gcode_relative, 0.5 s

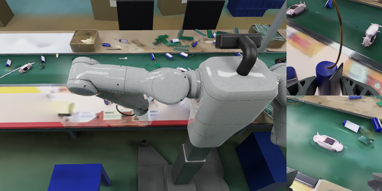R 365 -416 148, 77 28 -57, 36 -93 2, 79. L 277 444 77, 70 53 -47, 61 -79 2, 23. Camera -407 294 886, 63 -1 -78, -1 -100 0

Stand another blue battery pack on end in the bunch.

T2 G91 G1 X2.5 Y3.2 Z-8.5 A1.7 B-2.2 C1.3 S0.0
